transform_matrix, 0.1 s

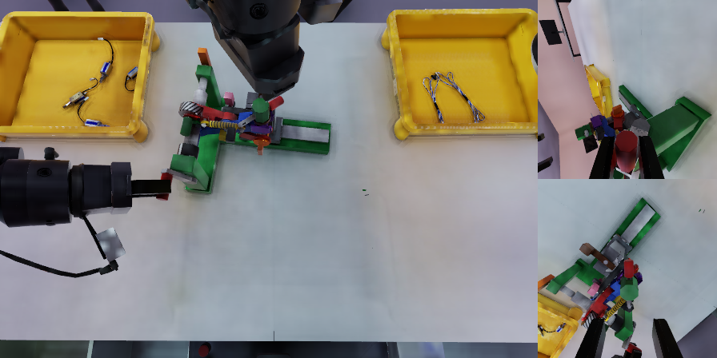R 386 18 262, 0 -1 -100, -83 -56 0, 40. L 264 172 144, 17 -86 -47, 6 49 -87, 18. Camera 143 3 602, 29 0 -96, 1 -100 0
right matrix: 0.565 -0.825 0.000 0.386 -0.825 -0.565 -0.007 0.018 0.006 0.004 -1.000 0.262; gripper: 0.040
left matrix: -0.984 0.058 0.169 0.264 -0.120 0.489 -0.864 0.172 -0.133 -0.870 -0.474 0.144; gripper: 0.018

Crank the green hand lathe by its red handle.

right matrix: 0.564 -0.826 0.000 0.387 -0.826 -0.564 -0.006 0.018 0.005 0.003 -1.000 0.262; gripper: 0.041
left matrix: -0.984 0.058 0.170 0.264 -0.119 0.495 -0.861 0.173 -0.134 -0.867 -0.480 0.143; gripper: 0.036
